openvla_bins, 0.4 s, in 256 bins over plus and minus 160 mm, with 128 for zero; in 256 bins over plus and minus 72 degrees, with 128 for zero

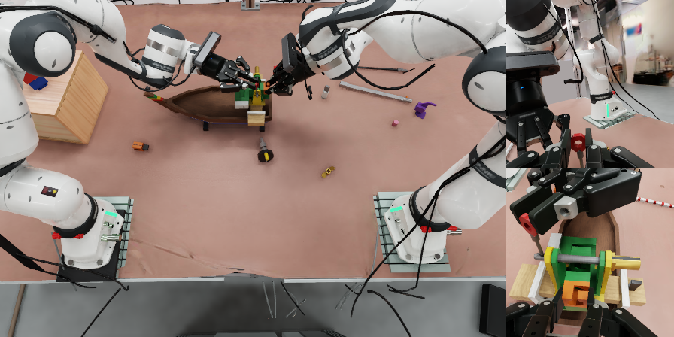R 55 -273 1032, -71 27 65, -1 -93 38, 29. L 2 -264 952, 89 43 -17, -46 86 -24, 20. Camera 1027, 0 -37 -93

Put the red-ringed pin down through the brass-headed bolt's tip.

128 128 128 128 128 128 1 128 128 128 128 128 128 0
